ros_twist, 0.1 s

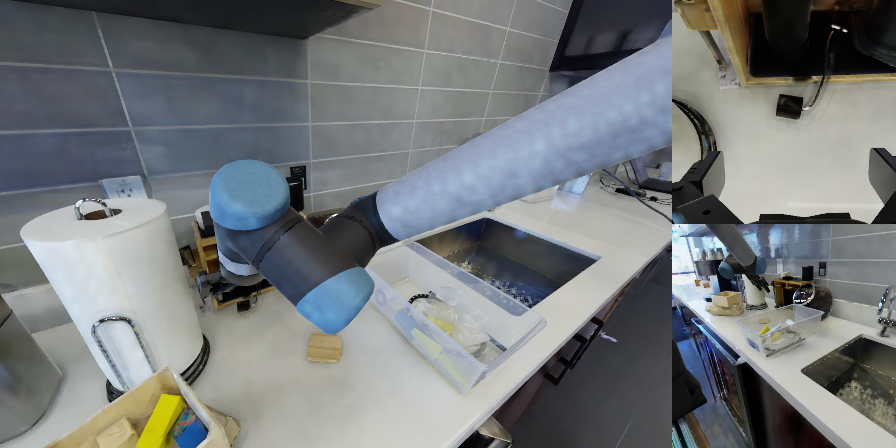R 633 383 314, 56 -4 -83, -7 -100 0, 85. Camera 232 462 636, 73 -52 -45, -58 -82 2

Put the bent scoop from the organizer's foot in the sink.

twist: {linear: {x: 0.140, y: 0.009, z: -0.222}, angular: {x: 0.03, y: 0.30, z: -0.40}}
gripper: {position: 0.085}
